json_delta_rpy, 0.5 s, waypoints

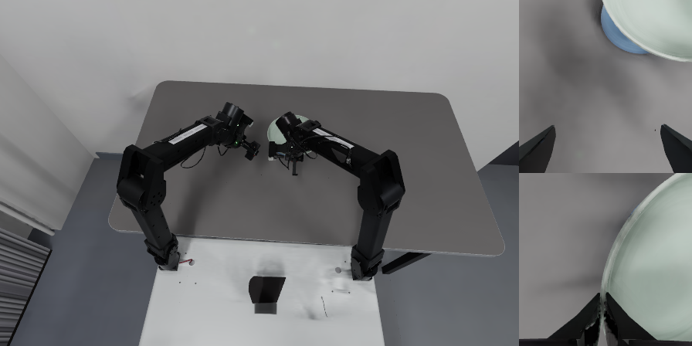R 371 -86 107, 37 -1 -93, 93 -1 37, 3. L 386 87 133, 45 -34 -83, -60 -80 1, 80. Camera -197 12 911, 52 2 -86, 6 -100 1

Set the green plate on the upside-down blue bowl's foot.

{"right": {"position": {"x": 24.5, "y": 9.4, "z": -3.4}, "rotation": {"roll": 0.0, "pitch": -0.2, "yaw": 0.1}, "grip": 0.00}, "left": {"position": {"x": -4.0, "y": 5.0, "z": 5.3}, "rotation": {"roll": -0.4, "pitch": -0.5, "yaw": -0.5}}}
